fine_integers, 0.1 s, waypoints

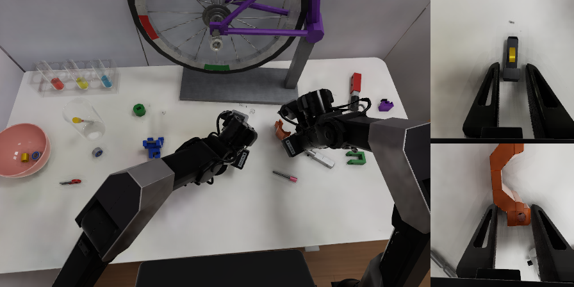R 389 -238 13, 33 14 -93, 42 -91 1, 31. L 384 -68 17, 51 -28 -81, -49 -87 -1, 28. Camera 87 -3 696, 42 -3 -91, -7 -100 0
38943,-23767,1300,-29503,-6542,-5560,3063,38430,-6847,1748,27640,-7347,8902,2772

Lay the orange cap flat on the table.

39127,-23737,1698,-29380,-6513,-5710,3140,38458,-6903,1849,27657,-7334,8883,2794
